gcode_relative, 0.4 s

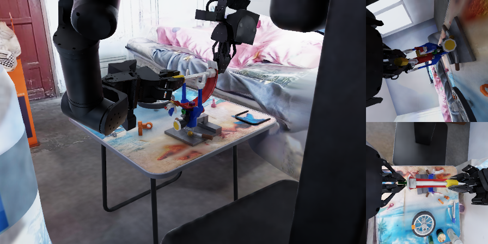R 338 -108 198, 1 24 -97, 100 -6 -1, 7. L 346 63 196, -5 -100 -1, 95 -5 31, 24. Camera -349 657 461, 69 -61 -40, -66 -75 0

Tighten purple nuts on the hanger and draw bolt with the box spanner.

T1 G91 G1 X0.0 Y0.0 Z0.0 A0.0 B0.0 C0.0 S0.0
T2 G91 G1 X0.9 Y5.9 Z-0.8 A0.0 B1.0 C-0.4 S0.0
